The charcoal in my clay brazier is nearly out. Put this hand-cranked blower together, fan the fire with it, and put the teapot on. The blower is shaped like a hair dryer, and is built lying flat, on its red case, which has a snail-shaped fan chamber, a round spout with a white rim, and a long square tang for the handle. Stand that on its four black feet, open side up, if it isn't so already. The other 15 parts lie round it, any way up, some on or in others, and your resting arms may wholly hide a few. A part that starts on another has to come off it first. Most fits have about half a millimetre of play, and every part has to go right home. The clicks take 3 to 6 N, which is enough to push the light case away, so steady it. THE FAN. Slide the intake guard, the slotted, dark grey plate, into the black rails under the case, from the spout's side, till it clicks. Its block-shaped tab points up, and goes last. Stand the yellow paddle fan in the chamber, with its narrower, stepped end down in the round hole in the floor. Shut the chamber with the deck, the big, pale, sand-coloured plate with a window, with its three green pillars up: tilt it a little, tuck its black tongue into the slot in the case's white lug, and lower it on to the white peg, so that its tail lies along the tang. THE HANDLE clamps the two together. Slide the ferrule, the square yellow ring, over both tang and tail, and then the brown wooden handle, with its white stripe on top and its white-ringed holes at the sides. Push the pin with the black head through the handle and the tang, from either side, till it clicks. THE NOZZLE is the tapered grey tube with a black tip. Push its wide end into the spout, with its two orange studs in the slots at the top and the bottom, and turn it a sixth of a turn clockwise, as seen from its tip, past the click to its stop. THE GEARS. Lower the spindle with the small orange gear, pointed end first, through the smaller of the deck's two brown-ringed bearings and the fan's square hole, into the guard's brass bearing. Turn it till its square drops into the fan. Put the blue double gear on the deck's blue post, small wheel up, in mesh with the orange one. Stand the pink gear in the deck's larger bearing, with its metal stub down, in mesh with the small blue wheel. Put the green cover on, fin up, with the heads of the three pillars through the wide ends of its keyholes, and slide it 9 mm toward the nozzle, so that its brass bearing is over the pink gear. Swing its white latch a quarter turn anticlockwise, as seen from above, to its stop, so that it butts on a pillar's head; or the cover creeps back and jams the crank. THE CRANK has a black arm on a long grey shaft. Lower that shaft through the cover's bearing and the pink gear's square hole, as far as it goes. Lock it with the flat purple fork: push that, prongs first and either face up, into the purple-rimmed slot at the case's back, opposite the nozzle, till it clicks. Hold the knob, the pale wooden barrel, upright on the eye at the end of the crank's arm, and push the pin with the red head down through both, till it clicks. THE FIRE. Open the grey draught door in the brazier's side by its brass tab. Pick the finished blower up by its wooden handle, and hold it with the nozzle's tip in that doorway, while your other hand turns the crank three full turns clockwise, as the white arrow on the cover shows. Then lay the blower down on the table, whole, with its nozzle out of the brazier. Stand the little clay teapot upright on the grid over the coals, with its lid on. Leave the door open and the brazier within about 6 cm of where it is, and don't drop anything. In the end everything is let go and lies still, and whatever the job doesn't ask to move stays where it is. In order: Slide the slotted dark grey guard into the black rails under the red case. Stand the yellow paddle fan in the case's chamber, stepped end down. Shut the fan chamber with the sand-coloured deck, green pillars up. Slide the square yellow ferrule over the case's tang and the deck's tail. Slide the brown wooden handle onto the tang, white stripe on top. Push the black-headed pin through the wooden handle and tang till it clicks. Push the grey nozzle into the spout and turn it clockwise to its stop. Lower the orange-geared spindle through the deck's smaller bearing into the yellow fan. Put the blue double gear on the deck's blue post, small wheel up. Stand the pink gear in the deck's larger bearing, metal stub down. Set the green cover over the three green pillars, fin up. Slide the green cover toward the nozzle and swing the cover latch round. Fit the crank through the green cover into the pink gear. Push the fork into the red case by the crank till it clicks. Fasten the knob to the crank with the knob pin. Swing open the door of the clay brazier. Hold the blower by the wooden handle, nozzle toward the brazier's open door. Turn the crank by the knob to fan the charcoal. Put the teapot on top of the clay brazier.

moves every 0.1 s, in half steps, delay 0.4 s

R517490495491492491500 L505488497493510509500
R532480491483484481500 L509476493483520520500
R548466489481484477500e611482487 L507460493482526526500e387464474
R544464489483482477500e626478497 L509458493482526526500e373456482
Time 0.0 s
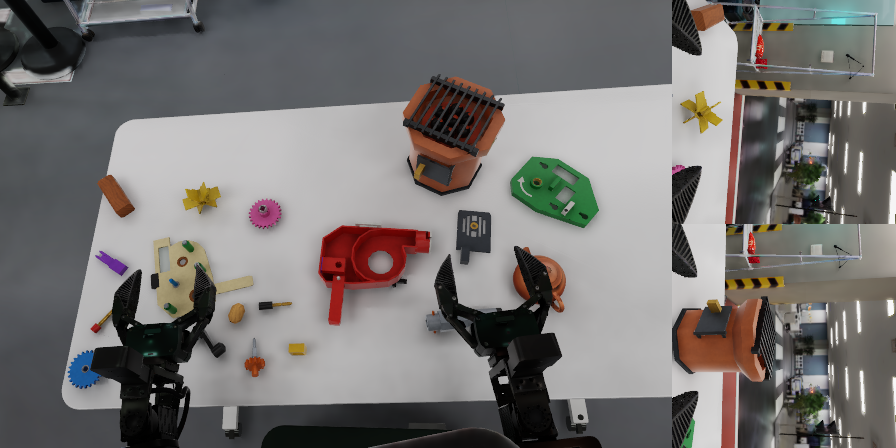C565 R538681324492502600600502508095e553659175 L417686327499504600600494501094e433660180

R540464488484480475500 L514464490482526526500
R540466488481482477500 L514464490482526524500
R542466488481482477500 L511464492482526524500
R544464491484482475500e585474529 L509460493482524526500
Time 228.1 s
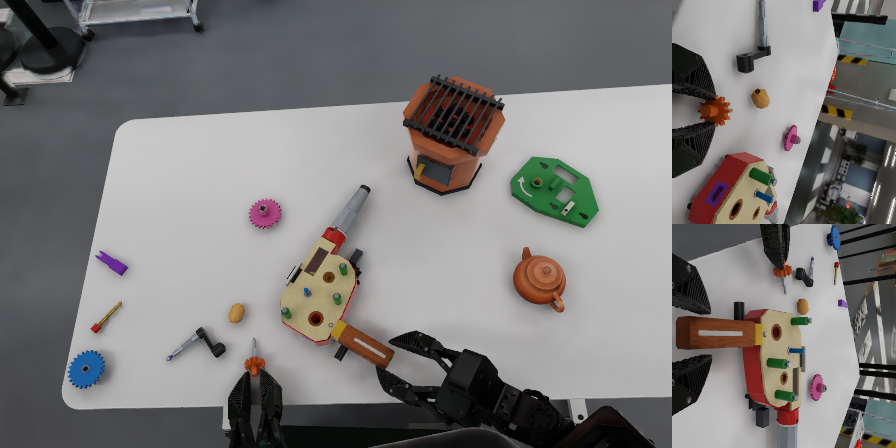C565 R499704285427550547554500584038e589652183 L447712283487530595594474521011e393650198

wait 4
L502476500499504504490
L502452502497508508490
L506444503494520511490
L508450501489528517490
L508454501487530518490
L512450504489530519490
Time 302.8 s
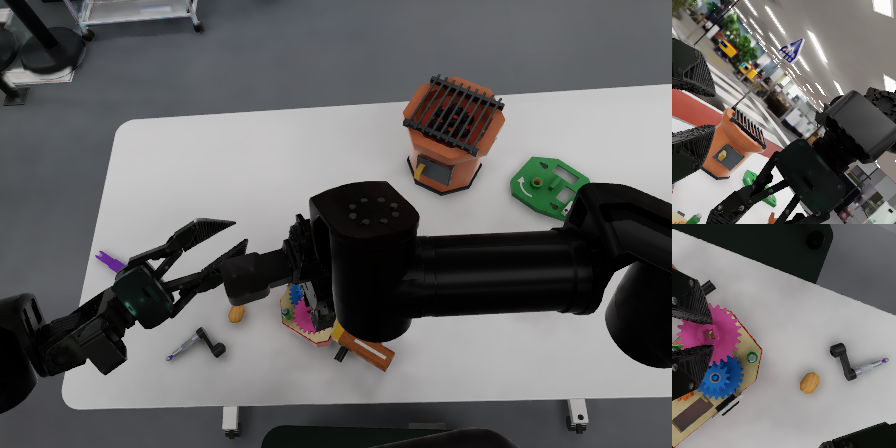C565 R474690300477597494470499595020e561617278 L454657321584500554539569439028e368607234

R502512502
R504514503
R504514501
R502516498
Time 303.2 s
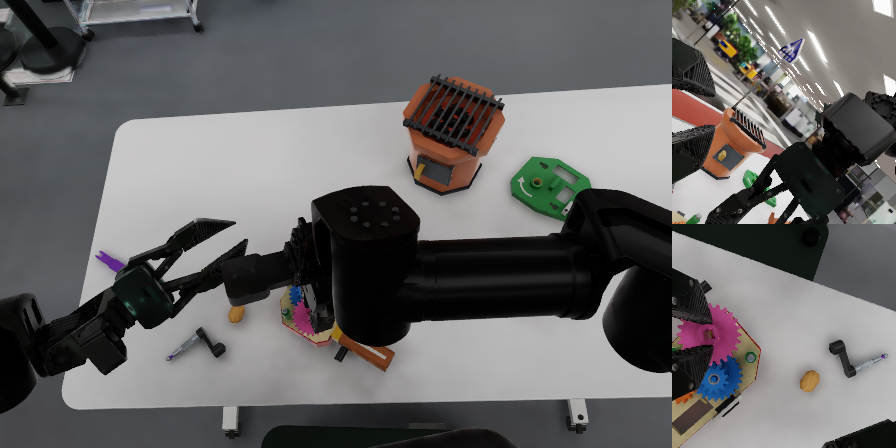C565 R473691299475597494472499596020e561618277 L454657321584500554539569439028e368607234

R502516500
R504514501
R502512500
R502512500
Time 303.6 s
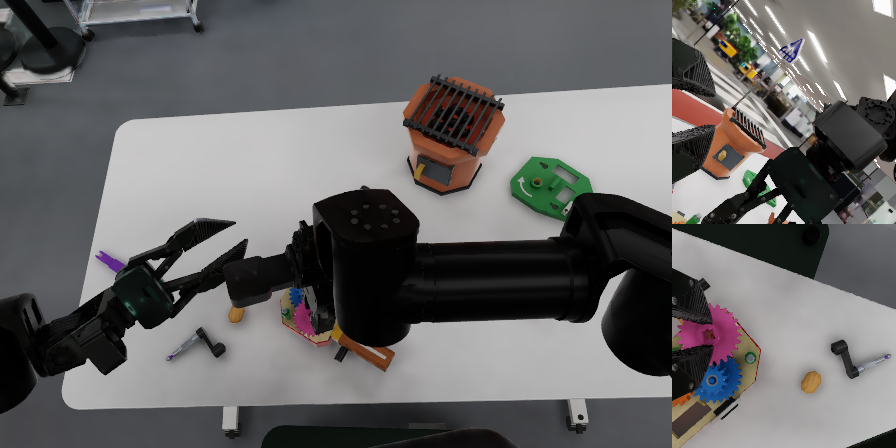C565 R473694299475597494472499596020e561619277 L454657321584500554539569439028e368607234

R502512500
R502512500
R502506502
R499502504
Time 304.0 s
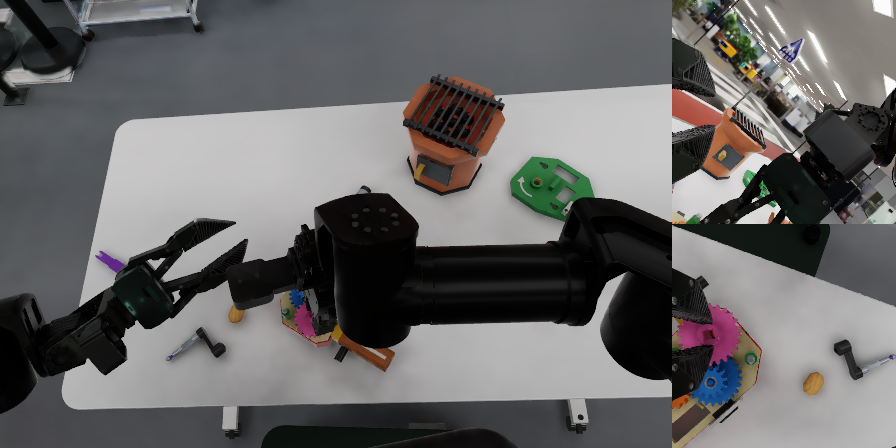C565 R474696299475597494472499596020e561621276 L454657321584500554539569439028e368607234

R499500508
R499500508
R501500506
Re499490504
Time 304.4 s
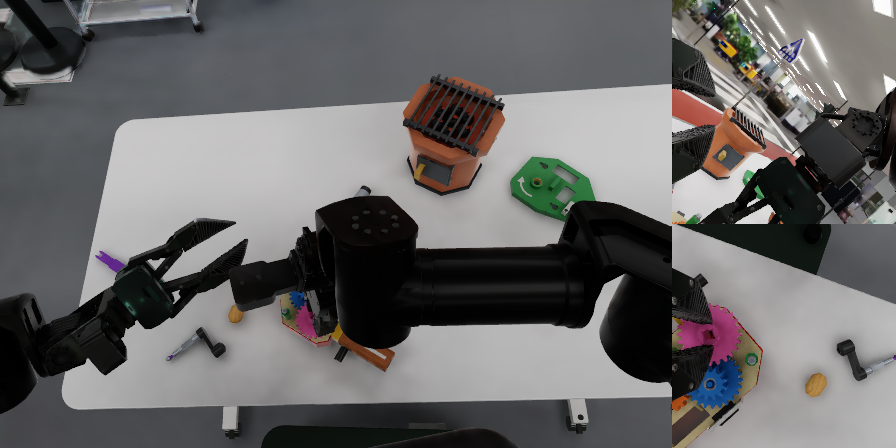C565 R473698300475597494472499596020e561621276 L454657321584500554539569439028e368607234

R502504500e499492504
R502508502
R502512500
R502512498
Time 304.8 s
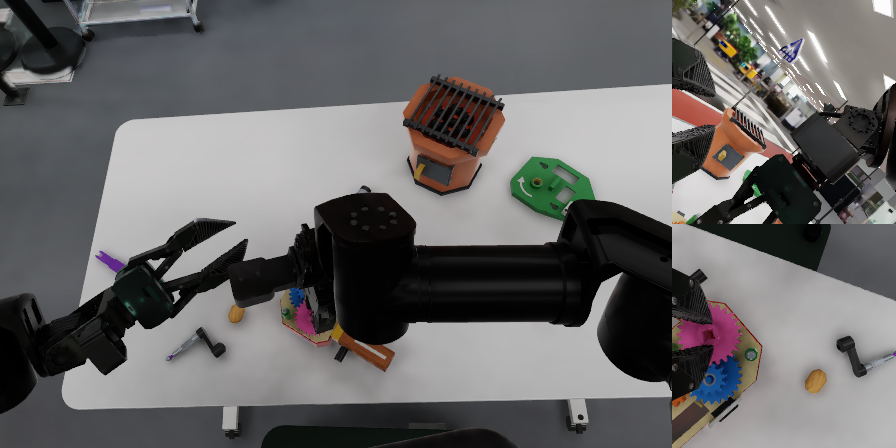C565 R473698300475597494472499596020e561621276 L454657321584500554539569439028e368607234

R502508498
R502504500
hold
hold
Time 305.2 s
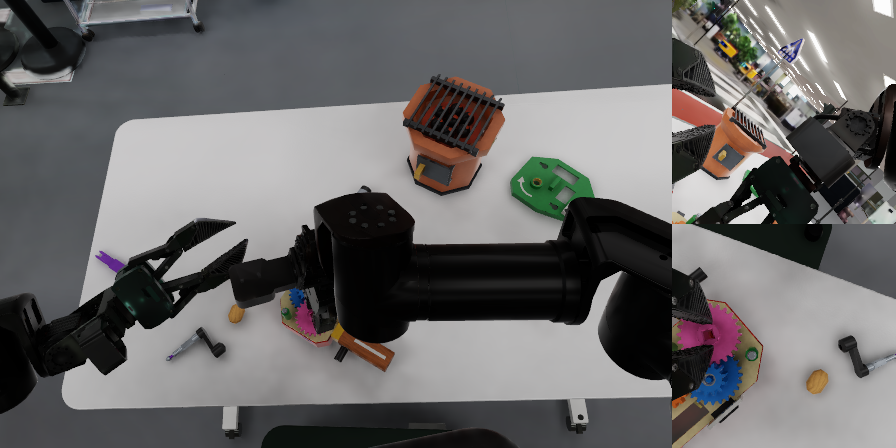C565 R473699301475597494472499596020e561621276 L454657321584500554539569439028e368607234

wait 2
R502502500500500500514
R502500500500500500514
R504486501500500500512
R508472501500500500506
R511450506
R513434506
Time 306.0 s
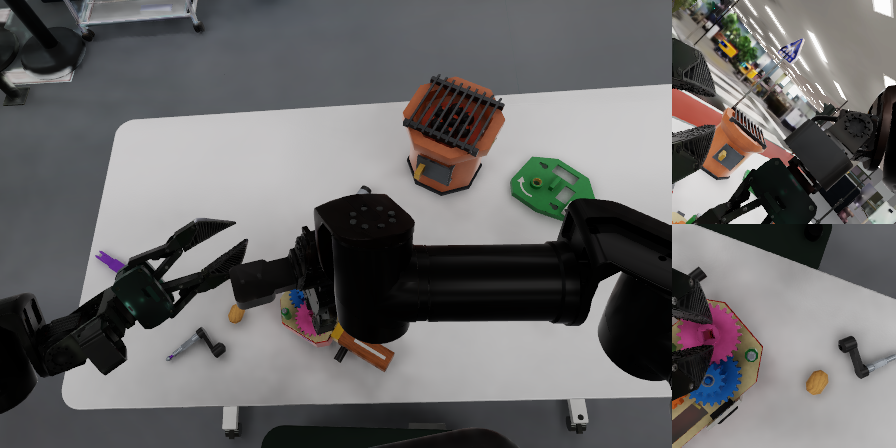C565 R473700301475597494472499596027e561620276 L454657321584500554539569439028e368607234

R507452507
R499480506
hold
hold
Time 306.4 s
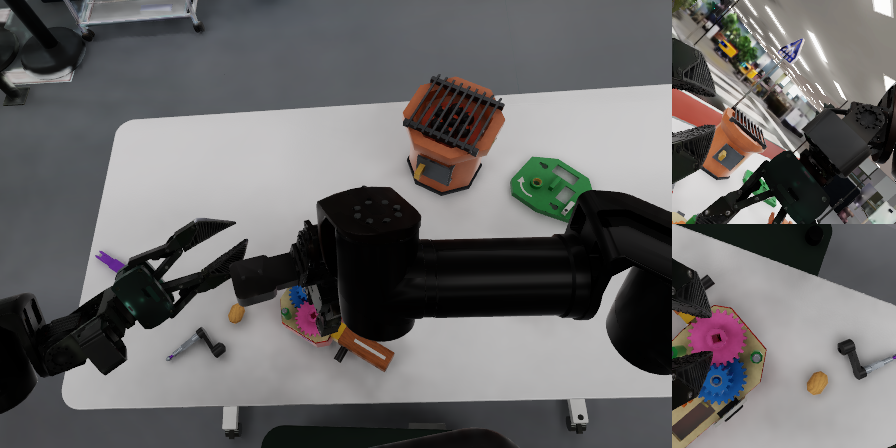C565 R475692300476597493472499596032e562618277 L454657321584500554539569439028e368607234

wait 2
R519476507500500498500
R538452518503498496500
R555462535505494495500
R561484538505492493500
R571500537505492491500
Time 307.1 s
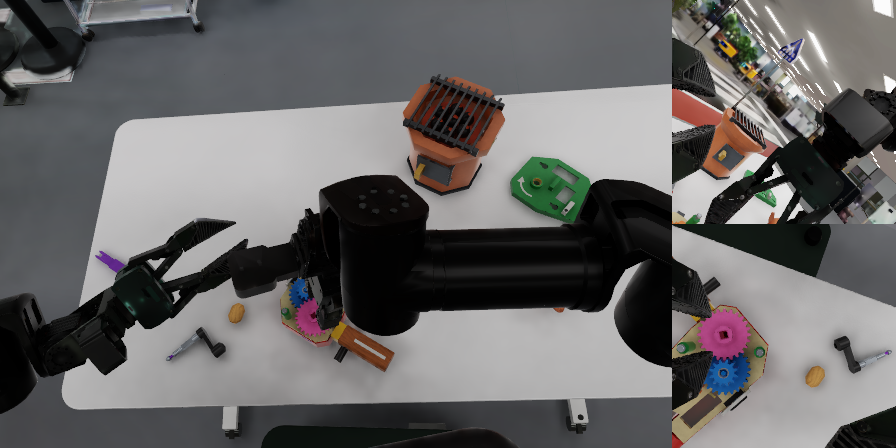C565 R476689301476597494471499596032e564615278 L454657321584500554539569439028e368607234

R547500525505496495500
R546502527505496495494
R554506529505492493494
R571508537505492491495
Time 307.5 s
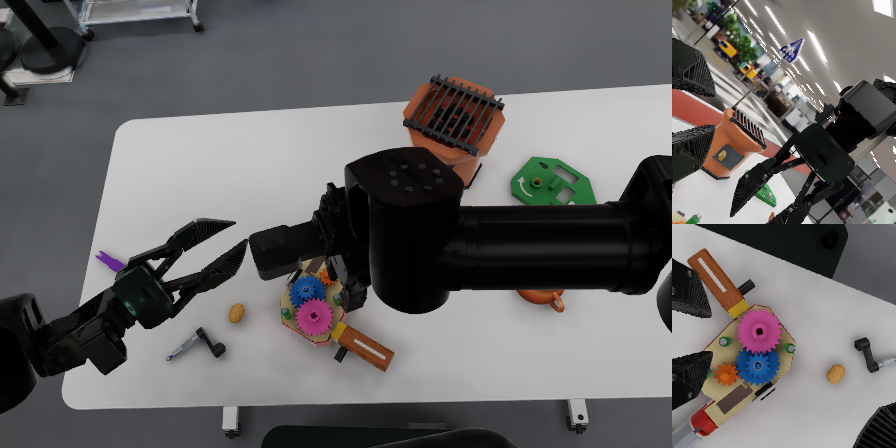C565 R488684307480598495466498594032e571608278 L454657321584500554539569439028e368607234

R547504525503496492500
R547504525503496492500
R556506531503492492500
R573508538505492491500
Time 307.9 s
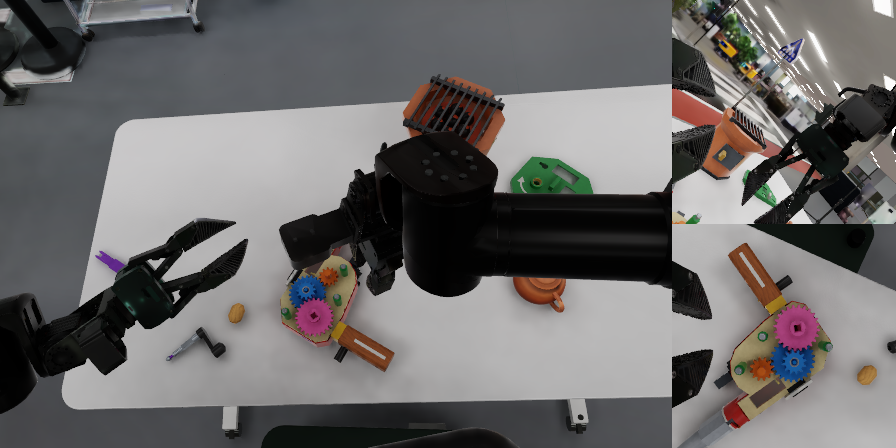C565 R498684313485599497461497592028e578604277 L454657321584500554539569439028e368607234

R549506526503496494500
R547506523503496494500
R556506531505492493500
R571508537505494491500
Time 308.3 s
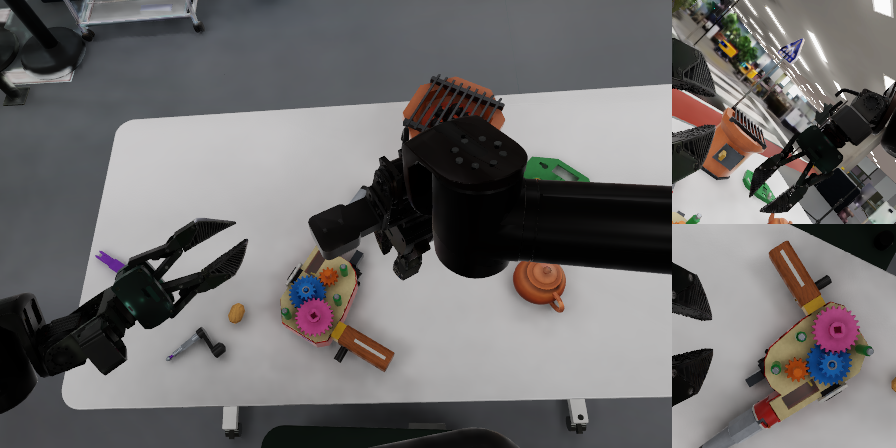C565 R507685318489599499458496590027e582601276 L454657321584500554539569439028e368607234

R547504523503496494500
R547504523503496494500
R558506531503492492500
R573508538504494490500
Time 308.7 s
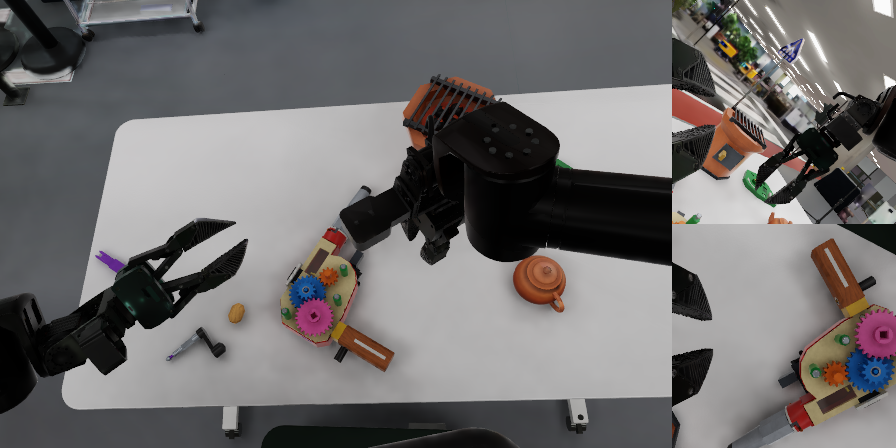C565 R519687324494600502452496588027e587599274 L454657321584500554539569439028e368607234

R549504524503496494500
R547504523503496494500
R556506531505492493500
R573508538505494491500
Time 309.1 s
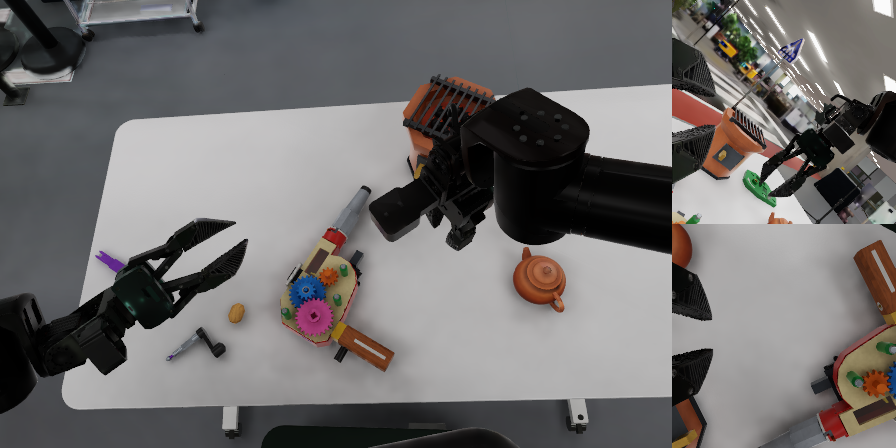C565 R528688329498600503449496586027e590598272 L454657321584500554539569439028e368607234

R549506524503496494500
R547504523503496494500
R556504531505492493500
R571506537505494491500
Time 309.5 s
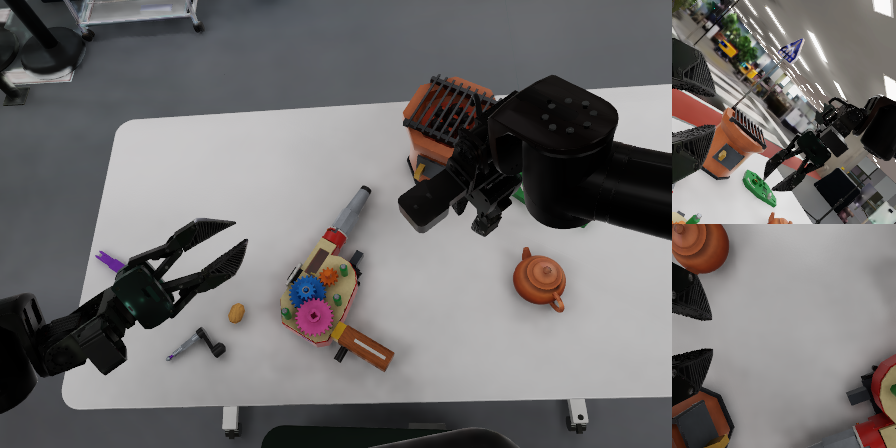C565 R540689335503600506444497583027e593597270 L454657321584500554539569439028e368607234

R549506524503496494500
R547506525503496494500
R558506531505492493500
R569506537505494491500
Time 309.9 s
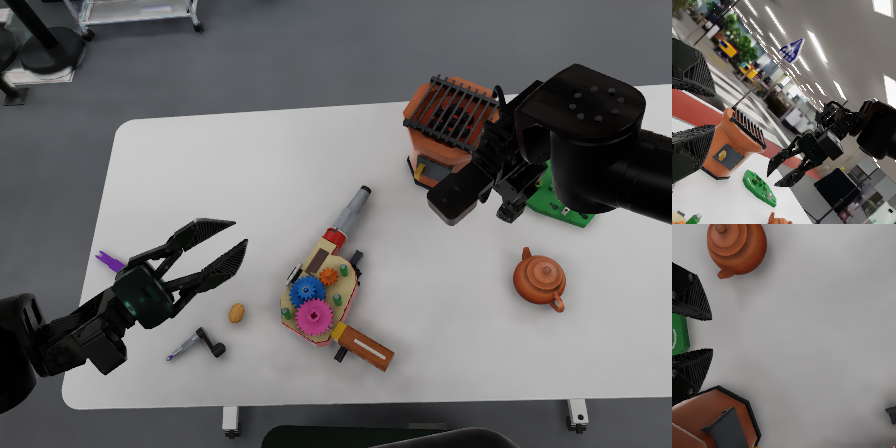C565 R550690341508599509440497580027e594596269 L454657321584500554539569439028e368607234

R547504523503496494500
R547506525503496494500
R556508531505492493500
R562508532505494493500
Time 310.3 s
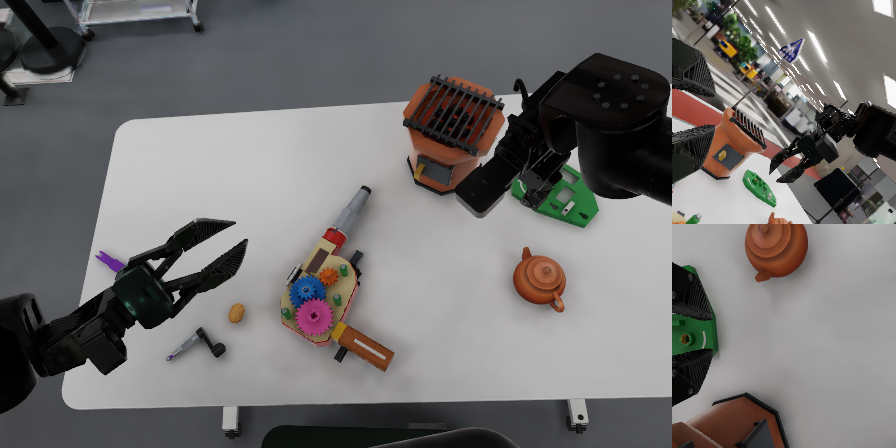C565 R561691346512599512436498577027e595596269 L454657321584500554539569439028e368607234

R543508521503496494500
R531514519503496496500
R522520516501496496500
R523522510
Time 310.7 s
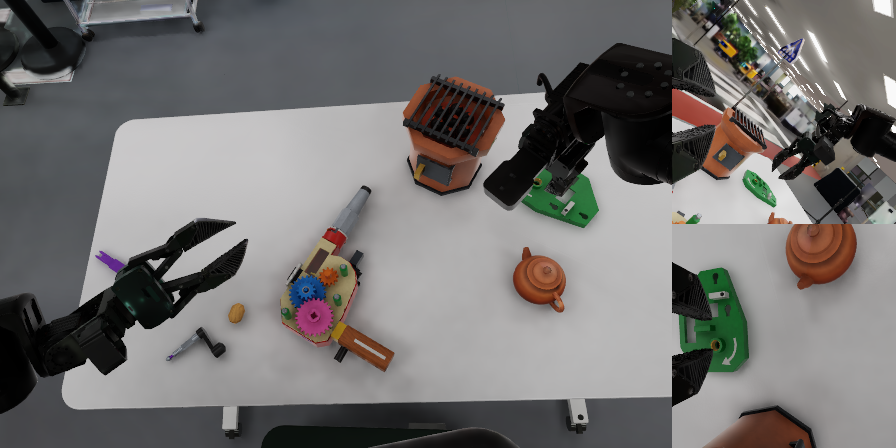C565 R571692352515598515433499574027e594596269 L454657321584500554539569439028e368607234

R517518509500498498500
R515516506
R511514506500498498500
R509512505
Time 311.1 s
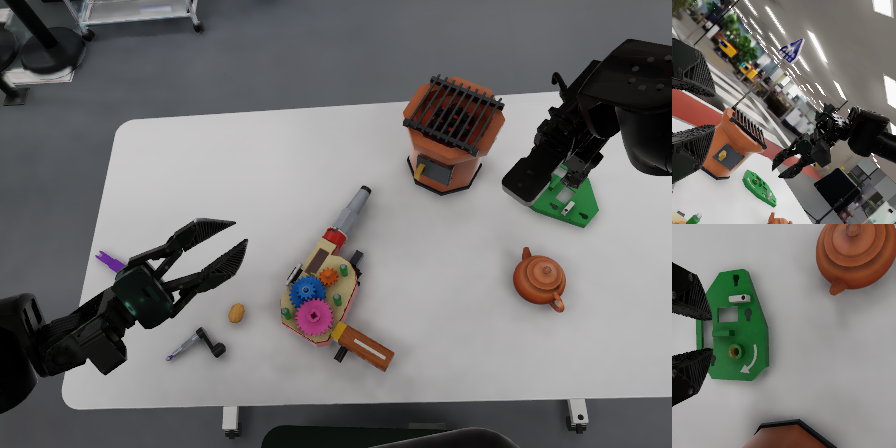C565 R577695355517597517431500573027e593598270 L454657321584500554539569439028e368607234

R509512505500498498500
R509512505
R506510503
R502506502
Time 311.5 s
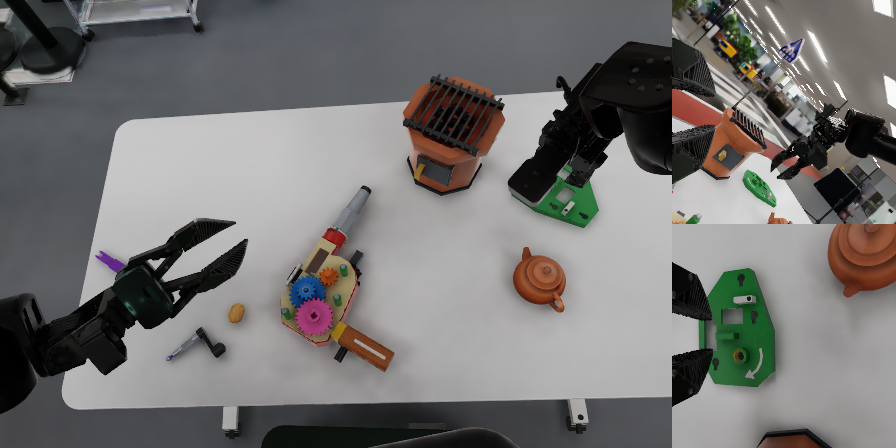C565 R579697356518597517431500572027e592599271 L454657321584500554539569439028e368607234

hold
hold
hold
hold
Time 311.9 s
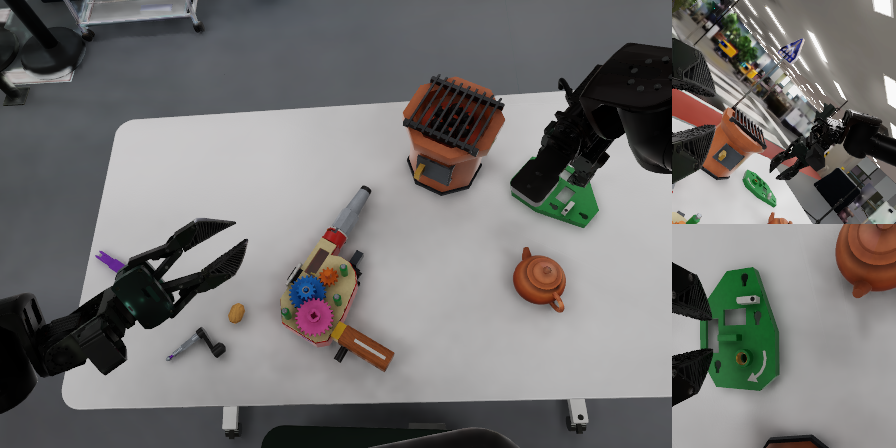C565 R581699357519597518431500572027e591600271 L454657321584500554539569439028e368607234

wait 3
R502512502502498500500
R503526505
R504536503
R503536505500498500500
R505532505
R508528503
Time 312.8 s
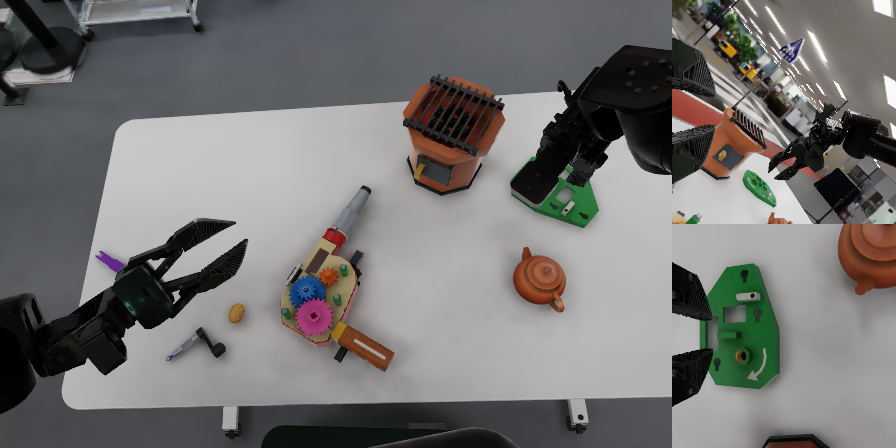C565 R581701358518597519430499571027e589601272 L454657321584500554539569439028e368607234

R506524503
R506520503
R506516503
R504510503
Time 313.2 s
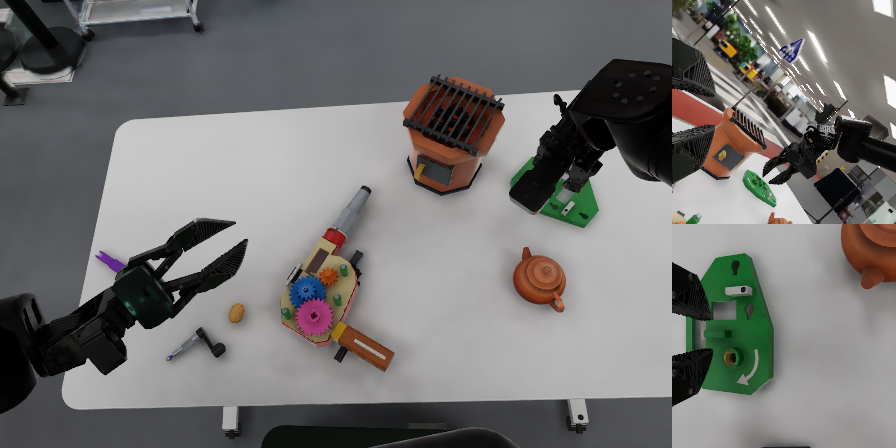C565 R581707359518597519429499570027e586605273 L454657321584500554539569439028e368607234

R502510500
R504512503
R504514503
R504508501
